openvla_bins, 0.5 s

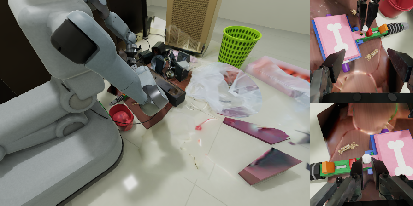R -184 -134 1210, -36 18 91, 80 -45 40, 14. L -197 -219 1224, 0 99 12, -87 6 -49, 69. Camera 893, 0 -68 -74

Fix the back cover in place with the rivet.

127 133 133 128 128 128 0 128 128 128 128 128 128 175
